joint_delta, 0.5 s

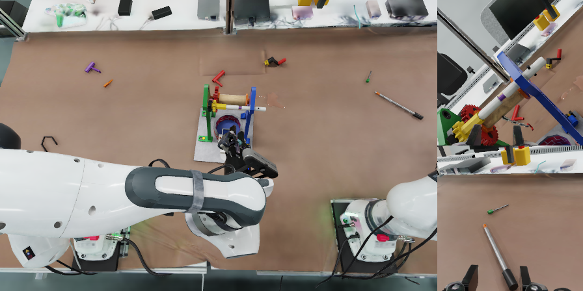R joints -20 46 -59 -117 88 73 -140, 371 -922 126, 76 50 -42, 47 -86 -19, 42. L joints -56 9 -34 -124 80 100 -88, 249 -13 302, 95 -3 -30, -23 -71 -66, 31. Camera -10 28 930, 33 2 -94, 0 -100 -3

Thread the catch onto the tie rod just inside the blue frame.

R427605544681426466342501 L500500500500500500500499
